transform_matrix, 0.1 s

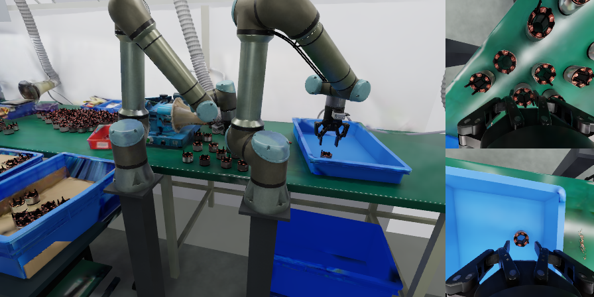R 387 -481 90, 0 1 -100, -13 99 1, 63. L 313 -84 40, 15 -14 -98, 71 71 0, 49. Camera -747 -286 519, 89 22 -40, 24 -97 0
right matrix: -0.991 -0.130 0.001 0.387 -0.130 0.991 0.006 -0.481 -0.001 0.006 -1.000 0.090; gripper: 0.063
left matrix: -0.693 0.706 0.146 0.313 0.692 0.708 -0.140 -0.084 -0.202 0.004 -0.979 0.040; gripper: 0.049

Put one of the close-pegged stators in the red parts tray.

right matrix: -0.992 -0.130 0.002 0.387 -0.130 0.992 0.006 -0.482 -0.003 0.005 -1.000 0.109; gripper: 0.062
left matrix: -0.693 0.706 0.145 0.313 0.692 0.708 -0.139 -0.085 -0.201 0.004 -0.980 0.077; gripper: 0.037
